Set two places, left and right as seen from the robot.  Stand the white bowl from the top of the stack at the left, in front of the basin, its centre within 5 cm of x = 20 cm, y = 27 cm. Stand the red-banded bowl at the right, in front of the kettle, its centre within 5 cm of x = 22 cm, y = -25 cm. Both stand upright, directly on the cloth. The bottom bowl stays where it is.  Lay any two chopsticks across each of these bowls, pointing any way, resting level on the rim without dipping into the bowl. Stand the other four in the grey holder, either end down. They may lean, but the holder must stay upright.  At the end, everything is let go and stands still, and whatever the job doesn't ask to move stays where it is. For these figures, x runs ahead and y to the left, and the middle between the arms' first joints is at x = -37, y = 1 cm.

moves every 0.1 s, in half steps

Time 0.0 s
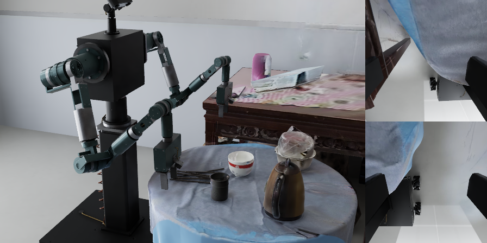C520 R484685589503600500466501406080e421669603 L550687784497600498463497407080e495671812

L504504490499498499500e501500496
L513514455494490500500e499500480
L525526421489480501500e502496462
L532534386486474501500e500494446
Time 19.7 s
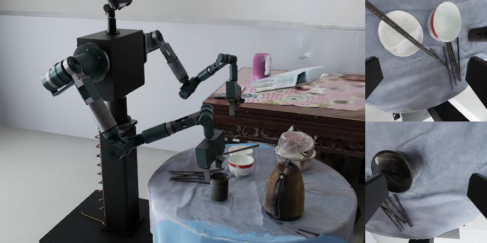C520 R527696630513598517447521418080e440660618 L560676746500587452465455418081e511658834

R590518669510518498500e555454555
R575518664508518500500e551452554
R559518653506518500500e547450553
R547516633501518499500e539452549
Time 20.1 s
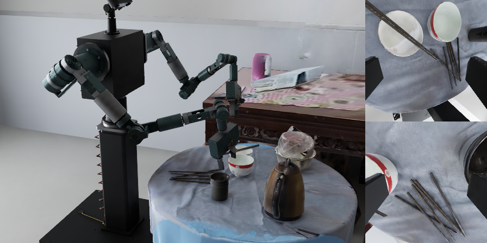C520 R546702668518596521434527430080e452649630 L560676746500587452465455418081e511658834

R534518611499516499500e533454544
R526516591499514499500e526460537
R519512568500512497500e520468531
R511508548500510497500e513478522
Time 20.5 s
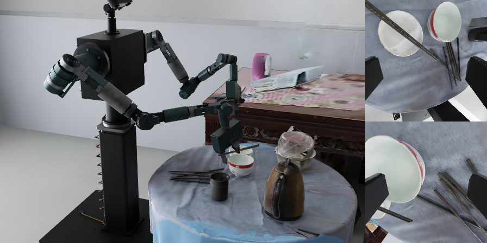C520 R552705687522596519428529437080e458642638 L560676746500587452465455418081e511658834

R506504527e509484514
R502502510e505492507
hold
hold
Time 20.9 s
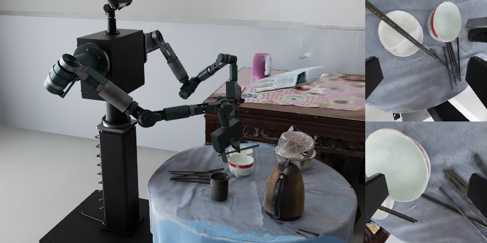C520 R552705689522596518427529438080e458640639 L560676746500587452465455418081e511658834

hold
hold
R503510503501500499460
R504522504501500496460
R503526505501502496471
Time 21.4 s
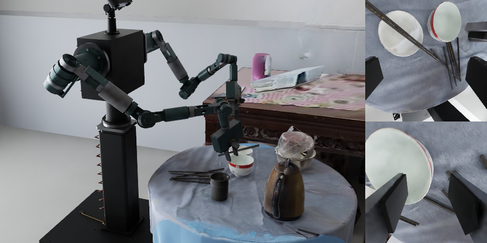C520 R553707690524595519427531439040e458641639 L560676746500587452465455418081e511658834

R499518504501500499488
R502518504e504494493
R506524505501500499500e505492494
R503526503
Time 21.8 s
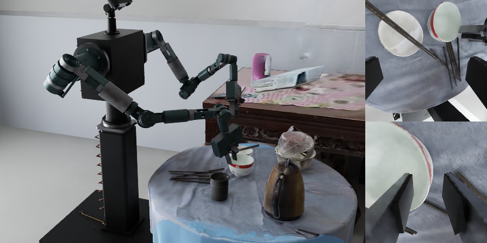C520 R554713691525595520428532439029e458641639 L560676746500587452465455418081e511658834

R502516504
R504514504
R506520505
R503514503
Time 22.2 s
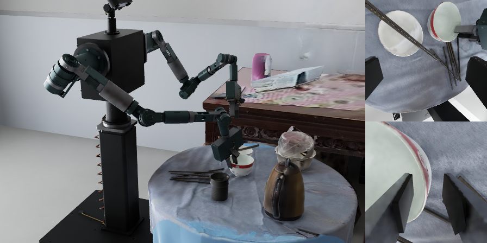C520 R554717691525595520428532439029e458640641 L560676746500587452465455418081e511658834

R500506503
R500502500501500499472
R500500500501500499472e501498490
R500500500500500500495e504494493
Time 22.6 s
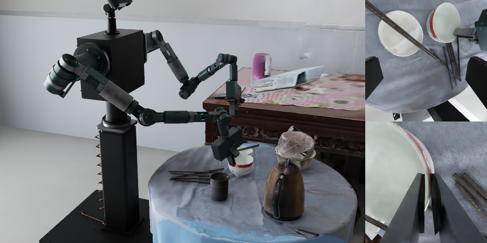C520 R554717693526594521428533439005e458640641 L560676746500587452465455418081e511658834

hold
hold
hold
R500470500
R500438500
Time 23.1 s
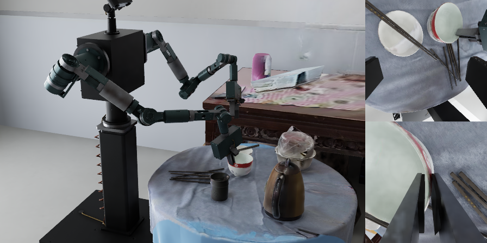C520 R554713692525595520428532438005e459639639 L560676746500587452465455418081e511658834

R501422474
R500416449499498499496
R499428424497496500496
R495438410500496500496
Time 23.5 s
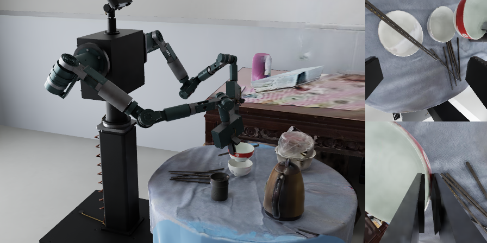C520 R553698684524595521429532437005e459639630 L560676746500587452465455418081e511658834

R496440402500496500496e497488419
R496442402497496500496e500480425
R496442402497496500496
R496442405500496500496
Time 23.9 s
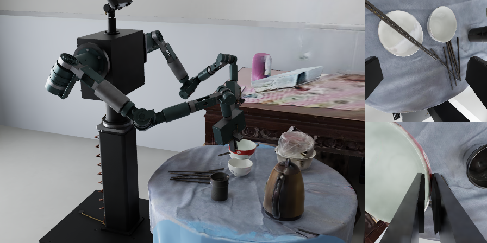C520 R551685663522595521431530434005e459636615 L560676746500587452465455418081e511658834

R496440405499496499496
R496440405497496500496
R496440405499496501496
R496440405500496500496
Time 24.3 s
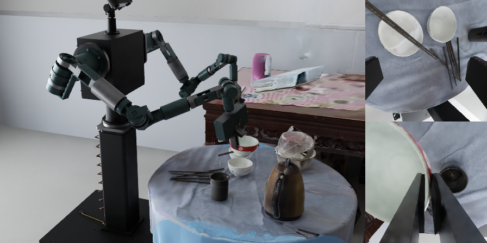C520 R550671641520596521434529431005e458629602 L560676746500587452465455418081e511658834

R496450421499496499496
R497460435
R500478465
R501494490
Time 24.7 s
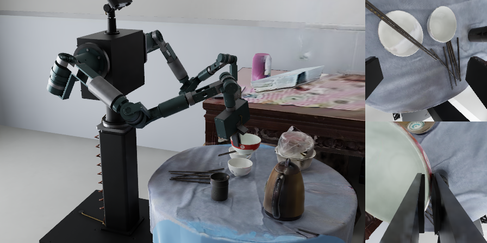C520 R549664629521596520434529431005e457626596 L560676746500587452465455418081e511658834

hold
hold
hold
R492532479501498501496e487516488
R468614425e444558452
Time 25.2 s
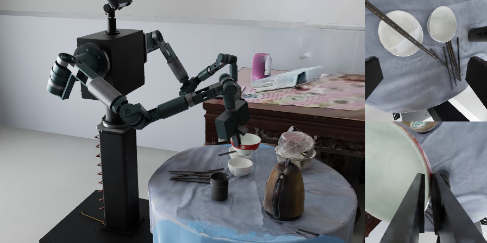C520 R549669627522595523436532430005e453629593 L560676746500587452465455418081e511658834

R425698374501496501496e389594420
R380732349500494503496e353600409
R362708360496496504496e354576423
R393636409495498506496e400542453
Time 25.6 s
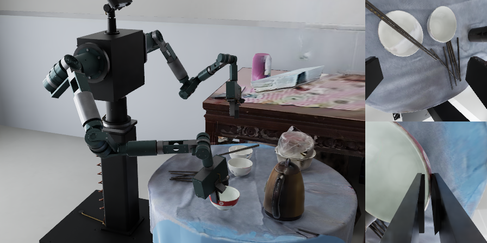C520 R528710600520596522438529427005e428645578 L560676746500587452465455418081e511658834

R453552463e461512484
R491508495
hold
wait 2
R500510500
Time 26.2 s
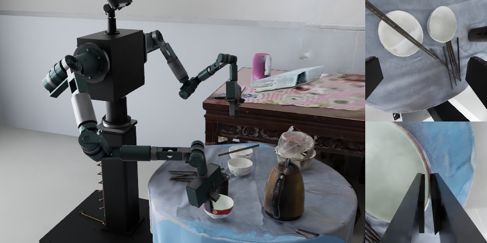C520 R521716595518596521438527427005e423647575 L560676746500587452465455418081e511658834

R500518500
R500522500
R500522500
R499514501
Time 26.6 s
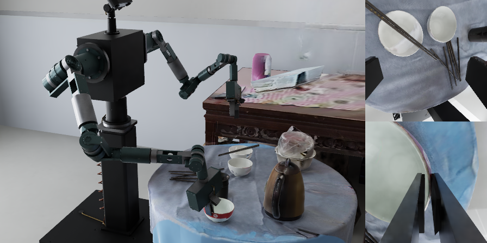C520 R522720594518596521438527427005e423648576 L560676746500587452465455418081e511658834

R499506501
R500502500501498501522
R500502500501498501522
R500500500500500500510
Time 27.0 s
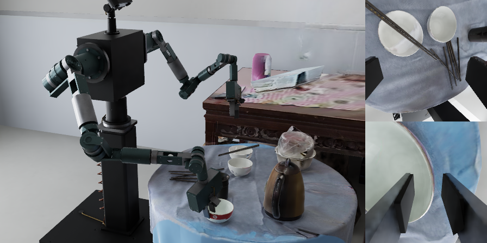C520 R522721595518596522439528426027e423648577 L560676746500587452465455418081e511658834

hold
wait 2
R496478496
R491454489
R497442519496494496540
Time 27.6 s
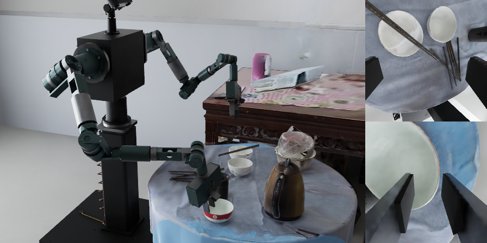C520 R521714596519596522440528425038e423647575 L560676746500587452465455418081e511658834

R503436551491490495540
R506440568491486495521
R508446577490484493500
R509448580490486493500
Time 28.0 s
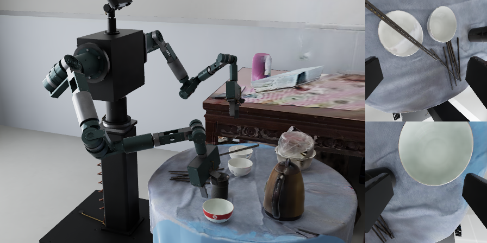C520 R522701610520596517448525418070e426645576 L560676746500587452465455418081e511658834

R509448580490486493500
R509448580490484493500
R510446582490484493500
R510446582490484493500
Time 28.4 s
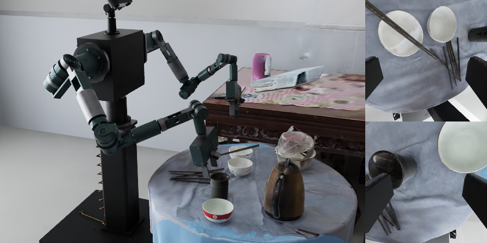C520 R524692625523597512457521412070e433643580 L560676746500587452465455418081e511658834

R510446582490484493500
R508456569491488495500
R507466555494490495500
R504482528497494497500
